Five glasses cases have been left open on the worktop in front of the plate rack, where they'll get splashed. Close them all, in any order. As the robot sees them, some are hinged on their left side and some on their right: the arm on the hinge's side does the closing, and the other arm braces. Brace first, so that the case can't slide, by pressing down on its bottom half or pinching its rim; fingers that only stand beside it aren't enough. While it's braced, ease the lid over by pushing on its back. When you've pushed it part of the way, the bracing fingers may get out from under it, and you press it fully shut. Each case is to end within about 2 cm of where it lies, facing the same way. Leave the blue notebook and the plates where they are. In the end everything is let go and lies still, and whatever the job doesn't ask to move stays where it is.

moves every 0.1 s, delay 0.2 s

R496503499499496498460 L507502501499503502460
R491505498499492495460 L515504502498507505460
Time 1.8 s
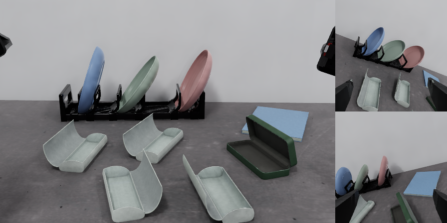C519 R570526396487503599594532511088 L436524396523511597586452485088

R484509496498485492460 L522507503498510509460
R481513495497482489471 L526507503498512511472
R479515495496480489484 L527507504499513512485
R479516495496480489495 L528507504499513512500
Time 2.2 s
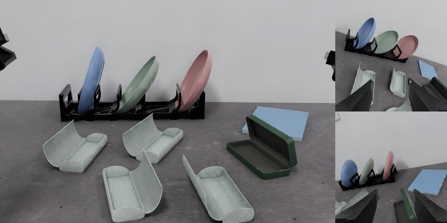C519 R567528396477505597594526521036 L443527397533516593587457477035

R480516494497480489500 L529507504499513512500
R481515494498480488500 L528507504499513511500
R482515494498480488500 L527508504499513511500
R483514494498480488500 L528509503499514511500
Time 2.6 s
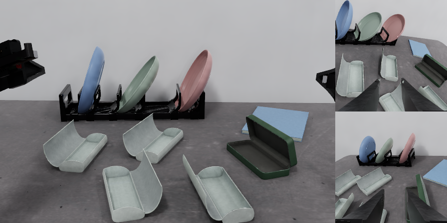C519 R560535394453516587588515545026 L456532398547527584587470461026

R483514494498480488500 L528509503499514511500
R484515494499480489500 L529509503499515511500
R484515494499480489500 L529510503499515510500
R485515494499480489500 L529511503499515510500
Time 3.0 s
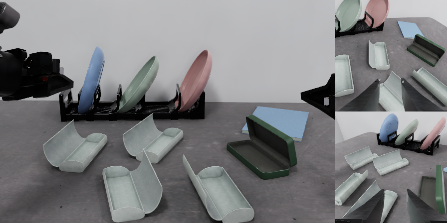C519 R554541392437528572576506565026 L466538399557538573582480447026

R486515494499480488500 L529511503499515510500
R486516493499480489500 L529511503499516510500
R486516493499480489500 L529512503499516510500
R487516494498481489500 L529513503499516510500
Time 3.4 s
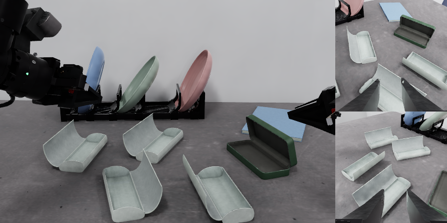C519 R549548391426540553558498582026 L477544399563550560573488432026

R488517495498481489500 L528513503499515510500
R489518495498481489500 L527514502498515510500
R490518495498481489500 L526517501498515510500
R490518494498481489500 L526518501498516511500
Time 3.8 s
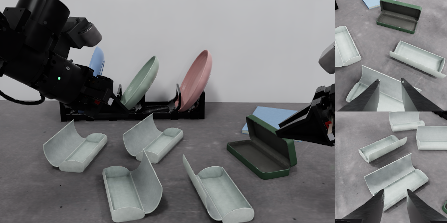C519 R544554389421553532535495593026 L487550400565560546560495420026

R490519494497481489500 L526519501497516511500
R491519494497481489500 L525519501497516510500
R493518495497483490500 L522520500497515509500
R494515495498485492500 L519518499497513508500
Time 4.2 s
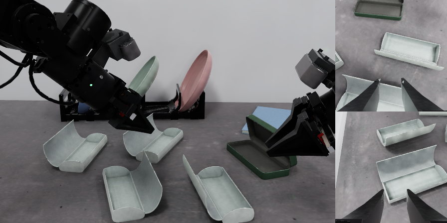C519 R541561388424564514514495599026 L496556401563570532546499411026

R495512496498488494500 L515514499498511507500
R496509496498490495500 L512512499498509506500
R497508497497491495500 L510511499498508504500
R497507497497493496500 L509510499498507503500
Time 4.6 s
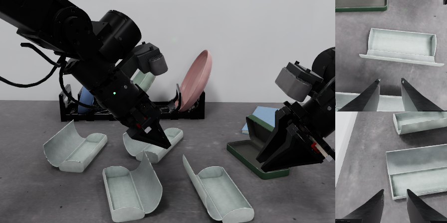C519 R538567387431572498494497600026 L503563401559578520532501405026

R497506496498494497500 L507508499498506503500
R498504496498495498500 L507507499498505503500
R498504497498495498500 L506507498498505502500
R498504497497495498500 L506508498498505502500
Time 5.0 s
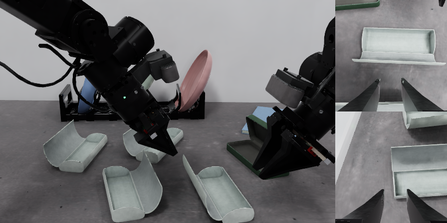C519 R538569387434575493487498599026 L505565402557581516526501403026

R498504497497495498500 L506507499498505502500
R498502497498497499500 L504505499499503501500
R499501497 L502503498
R499500497 L502502498
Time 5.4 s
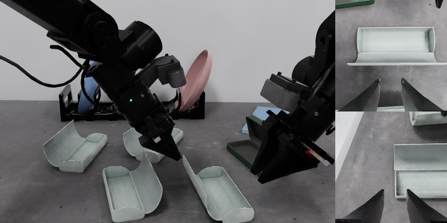C519 R537571387437577488481500598026 L506568402555583513522501402026

R499500497 L501502499
R499500497 L501502499
R499500497 L501502499
R499500497 L501502499
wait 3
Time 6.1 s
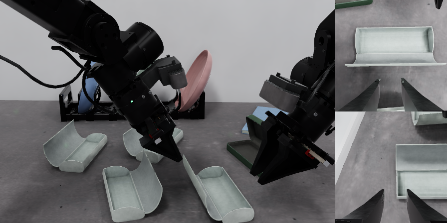C519 R537571386437577487480501598026 L507568401555583512521500402026

hold
hold
R494512500 L499509502
R490523501 L499516504
R490523502 L499516504
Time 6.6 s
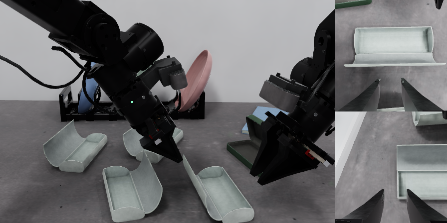C519 R537571386437577486480501598026 L507569401555583512520500402026

R491518502 L502511503
R492515502 L504509502
R493514500 L503509501
R495512501 L503507501
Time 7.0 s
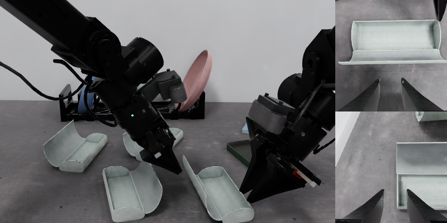C519 R533579385437576486479502598026 L507574402555583512520500402026

R496510501 L503505501
R498506501 L502502500
R498506501 L502503500
R498507500 L503505500
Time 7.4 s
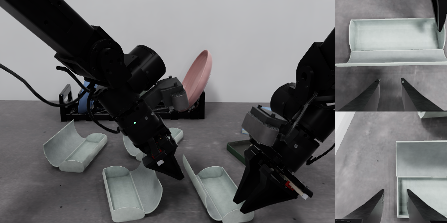C519 R531583385437576486480502598026 L508577402555583512520500402026

R498508500 L504507501
R498507501 L503506501
R499505501 L503503501
R500504501 L502502501
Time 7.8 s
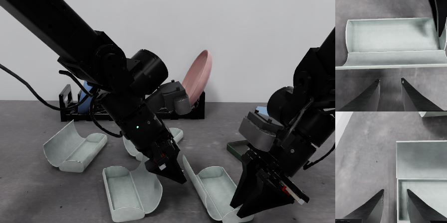C519 R529585385437576486480502598026 L509579402555583511519500402026

R501503501500501499473
R501503500500501499473
R501502500500501499488
R501502500
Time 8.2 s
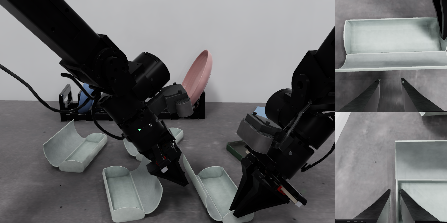C519 R529586385437576486480502598007 L510580402555582511519500402026

R502502500
R502502500
R501502500
R501502500
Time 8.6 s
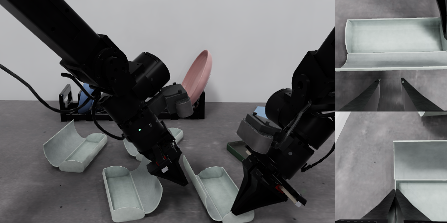C519 R529586385436576486480502598001 L509580402555583511520500402026

R502502500
R502501500
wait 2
L507498502
L512496503
L515494503
L514493502
L516493503
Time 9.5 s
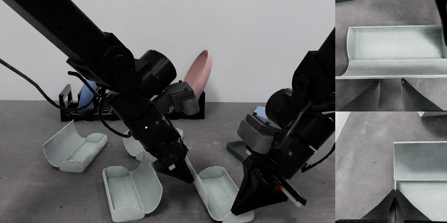C519 R529586385436576486481502598001 L513579404555582512520501402026

L516496503
L513500502
L510502501
L506502501
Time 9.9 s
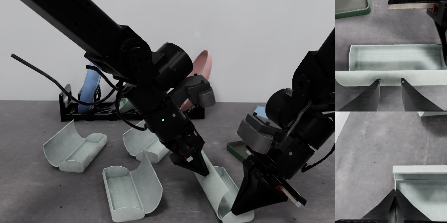C519 R529586385436576486481502598001 L520576405556582512520501402026

L503501500
R502499500500499499525
R503497501500500499525
R507484502500500502516 L500502500
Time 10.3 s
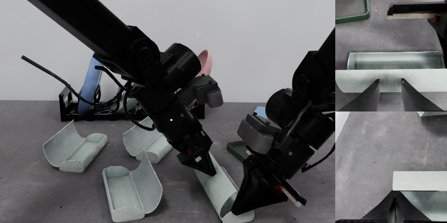C519 R530586385438577487481502598005 L522577405555582512520501402026

R511471504500499505500 L501502500
R516469505500498506500 L503502500
R518471503499498506500 L506503501
R513476502499498506500 L509506502
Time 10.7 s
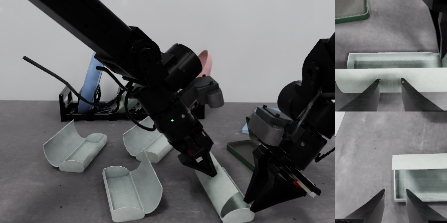C519 R538581387441580488482502598024 L522577405555583512520501402026

R507479502499498506500 L512508502
R501483501500499506500 L510510502
R497484501500499506500 L507512502
R494487501500500506500 L504510502
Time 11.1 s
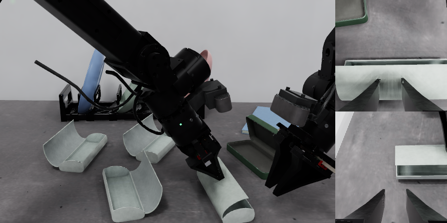C519 R545576387441580486481503598024 L526580406555583511520500402026

R492490502501500506500 L502507501
R492491502501500506500 L501505500
R492492502501500506500 L500504500
R492492502500500506500 L498499499
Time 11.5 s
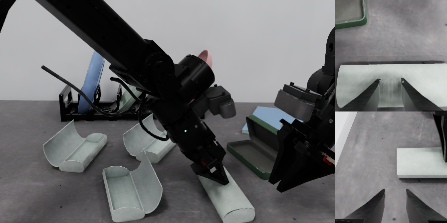C519 R545575387441580486480503598024 L528582407556582512520501402026

R492492502500501506500 L497494499
R493493502500500505500 L496492498
R495495501501500503500 L498490499
R497498500 L499490500
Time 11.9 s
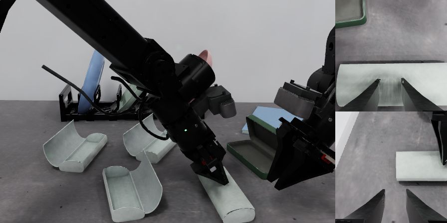C519 R544574388438578486481502598024 L527581406555583511520500402026

L499491501
L499491500
L499491500
L499494500
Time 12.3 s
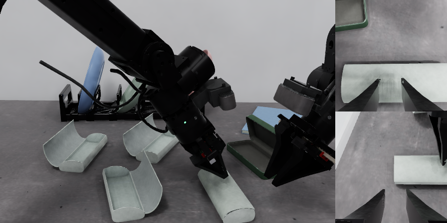C519 R543573388438577487480501598024 L527578406555583511520500402026

L499497500
hold
hold
hold
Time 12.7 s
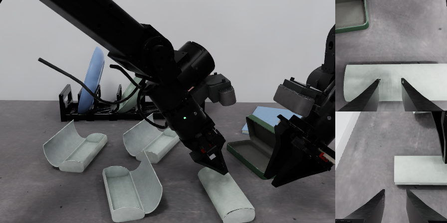C519 R543573388437577486480501598024 L527576406555583511520500402026

hold
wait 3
R490496506499500501500 L489495496
R480492512 L479489490
R472491518500499502500 L472488486500499500500
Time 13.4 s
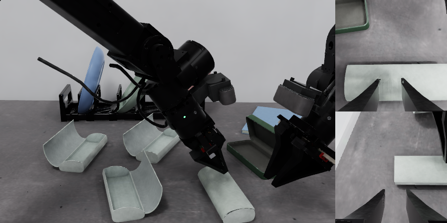C519 R542573388437577485480502598024 L525575405555583512521500402026

R470493520 L470491483
R471495519500500502500 L470494484500500500500
R471496520500500502500 L470495484500500500500
R469496520499500502500 L469496483500500500500
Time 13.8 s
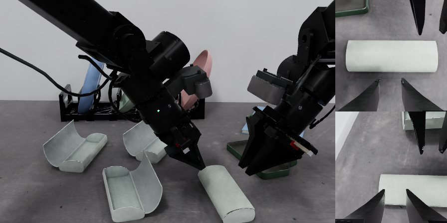C519 R532571394436576484478502597024 L515571401554583513523501403026

R470497520500500502500 L470497483499500499500
R470498520500500502500 L470499483
R469499520500499502500 L469500482500500499500
R470499519 L471501482
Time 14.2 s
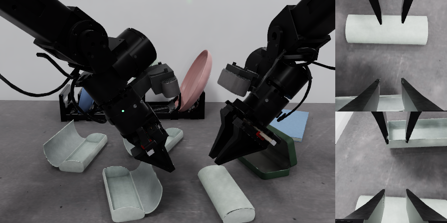C519 R521570401435574482476503597024 L502570395554583514525501403026

R483499512 L484500489
R486500511500500502500 L487502491499501500500
R484501512 L485503490
R483502512 L485503490500500499500
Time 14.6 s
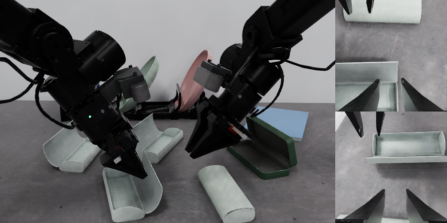C519 R512570406434573481475502597024 L492570390554583515526501403026

R486501510 L488502491
R489500509 L491501493
R493500507500500501500 L495500496
R494501507 L497501496
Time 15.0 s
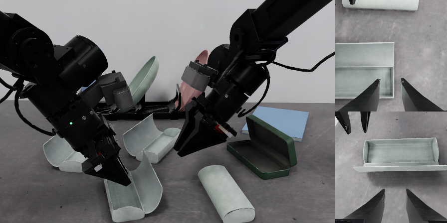C519 R506571409433572480475503597024 L486571387554583516527501404026

R494501506 L496501495
R493501506 L495502495
R492501506 L495502495
R492502507501500501500 L495502495
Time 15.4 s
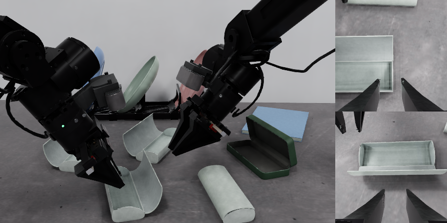C519 R504571411433571480475504597025 L484572386554583516527501404026

R495501505 L497501496
R498500504 L500500497
R499500503 L501499498
R499500503 L501500498
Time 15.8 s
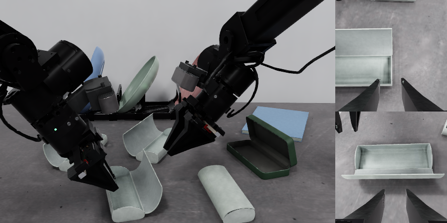C519 R503572412433571480474503597025 L482573385554583516527501404026

R499500503 L501499498
R499500503 L502499498
R499500503
R499500502
hold
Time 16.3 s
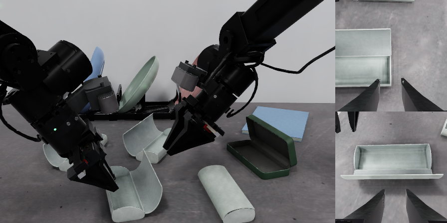C519 R502572412433571480474503597025 L482572385554583516527501404026

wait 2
R502492501 L499501500
R504484501 L499502501
R503493500 L503511502
R500505498 L508519504
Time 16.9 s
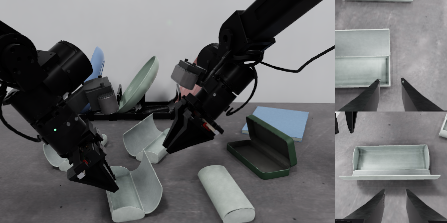C519 R502570413432571480475503597025 L482573384555583515526500403026

R500508498 L507514504
R499509498 L507510505
R498510498 L507511505
R497511497 L506513504
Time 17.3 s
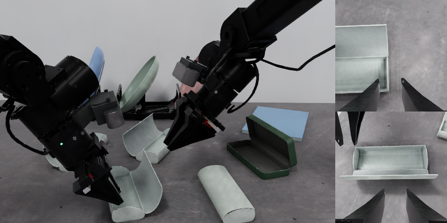C519 R503570413432571481475502597025 L484578385555583514524500403026

R497510497 L505511505
R498508498 L504508505
R500505498 L502504504
R499506498 L502504503
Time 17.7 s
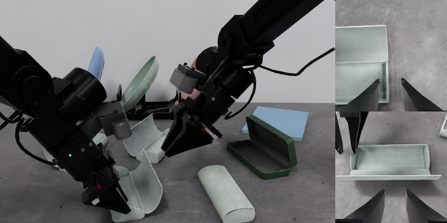C519 R501573413432571481474502597025 L487583385555582514524500403026

R498507497 L502506503
R497509497 L502508503
R497508497 L502506503
R498506498 L501504503
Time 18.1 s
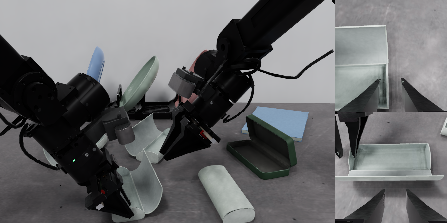C519 R500575413432571481474502597025 L488585386555582514524500403026

R499505498 L500502503
R500504498 L499502502500499501474
R501503498 L499501502500499501474
R501503498 L499500502500498501489
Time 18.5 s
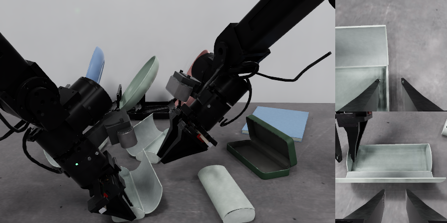C519 R500576412432570481474502597025 L488586386555582514524500403019

R501503498
R501502499 L499500502
L499500502
hold
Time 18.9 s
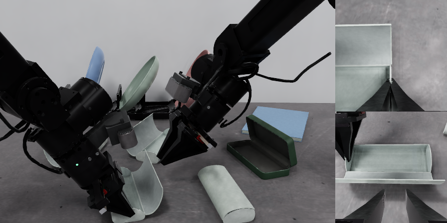C519 R500576412432571480474502597025 L488586386555583514525500403002

hold
hold
hold
R494500498
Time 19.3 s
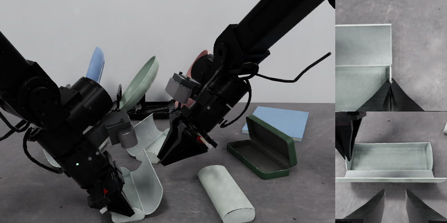C519 R500577412432571480474502597025 L488586386554583515526500403002

R489499496
R485495495
R484491497
R483491498
R482492498
